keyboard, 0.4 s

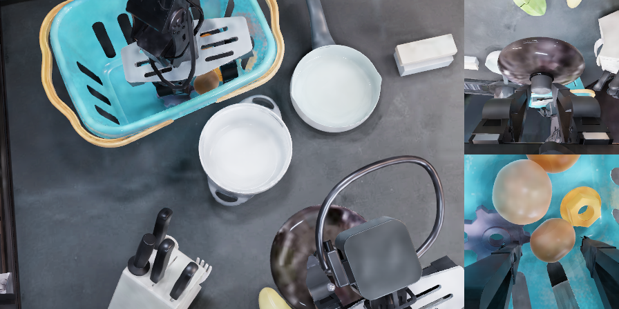R -38 741 277, 16 99 7, 97 -17 19, 44. L 93 576 39, -28 72 63, -91 0 -41, 26. Camera 771, 0 97 24, 100 0 0

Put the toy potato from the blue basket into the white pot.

R> f2 w1 L> x26
